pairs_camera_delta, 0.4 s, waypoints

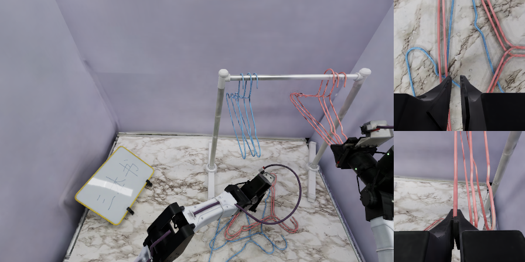R 449 49 654, -1 -62 79, 100 -5 -3, 3. L 232 296 857, 47 17 86, 72 48 -49, 15. Camera 896, 1 -69 -72

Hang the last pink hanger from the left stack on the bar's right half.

R: position x=-2 y=+4 z=+14 rotation rx=+1.4 ry=-0.7 rz=+0.0 grip=-3 | L: position x=-6 y=+1 z=+15 rotation rx=+0.1 ry=-1.8 rz=-1.4 grip=-1
